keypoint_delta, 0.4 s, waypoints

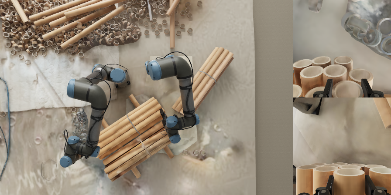R 147 1466 -92, -19 80 56, 46 58 -67, 46. L -468 1460 -382, 13 99 5, -56 4 83, 46. Camera 1624, 1 100 2, 100 -1 0

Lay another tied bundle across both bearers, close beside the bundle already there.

R502504498516524473479477527 L503506497522498467477501533
